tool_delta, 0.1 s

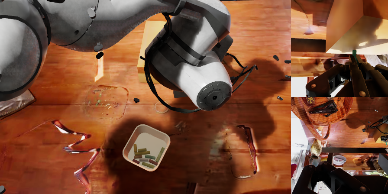R 336 438 330, 0 87 50, -100 -1 2, 89. L 42 750 612, -12 50 86, -99 -3 -12, 7. Camera 857, -7 87 49, 100 8 0

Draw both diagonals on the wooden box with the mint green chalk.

L511511498502500498493
